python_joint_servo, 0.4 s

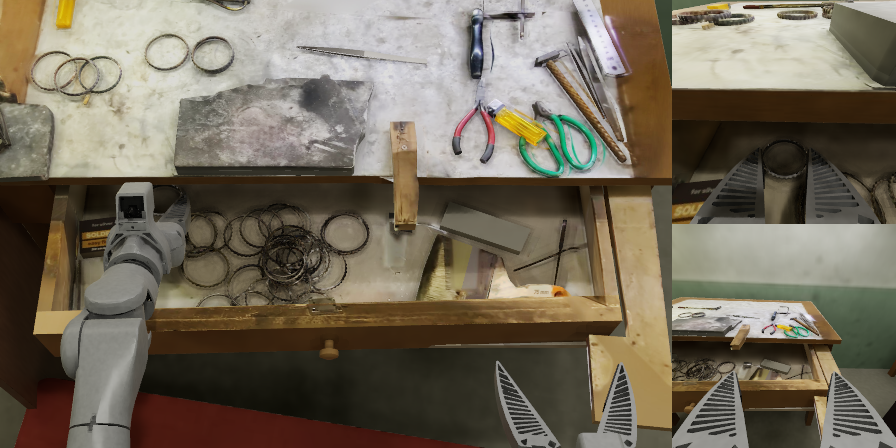R joints -129 4 9 -162 4 -18 6, 324 -279 121, 91 -4 -42, -3 -100 3, 119. L joints 46 -5 -2 -88 5 41 0, 664 221 -121, 77 2 -63, 3 -100 -1, 58. Camera 47 -35 1060, 44 0 -90, -1 -100 0
right.servo_j([-2.246, 0.071, 0.164, -2.833, 0.075, -0.312, 0.099])
right.gripper.move(0.119)
left.servo_j([0.809, -0.081, -0.037, -1.545, 0.089, 0.720, 0.001])
left.gripper.move(0.058)

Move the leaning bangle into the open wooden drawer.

left.servo_j([0.800, -0.075, -0.034, -1.516, 0.086, 0.695, 0.001])
left.gripper.move(0.055)
